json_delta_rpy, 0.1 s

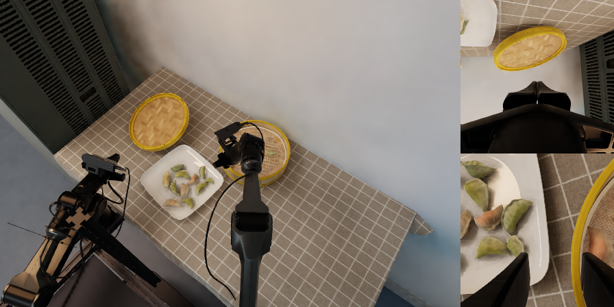R 392 62 118, 0 46 -89, 95 -29 -15, 32. L 163 352 160, 88 31 -35, -30 95 8, 0. Camera -40 -284 1061, 42 31 -85, 59 -81 0

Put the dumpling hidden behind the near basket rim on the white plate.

{"right": {"position": {"x": 2.8, "y": -1.3, "z": 0.2}, "rotation": {"roll": 0.0, "pitch": 0.3, "yaw": -0.8}}}
